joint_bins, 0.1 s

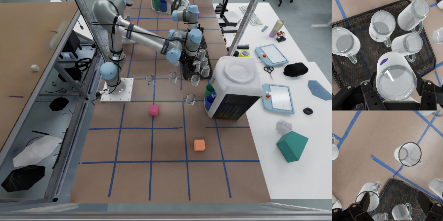R joints 79 -76 97 -107 -83 136, 573 -307 185, -6 15 -99, -55 82 16, 87. L joints -108 -124 -80 -53 76 1, 651 -52 148, 12 -31 -94, -38 -89 25, 66. Camera 432 -1123 1004, -2 48 -88, 100 0 -2

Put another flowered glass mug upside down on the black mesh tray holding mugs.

128 128 130 124 125 124 254 126 123 137 120 135 131 76
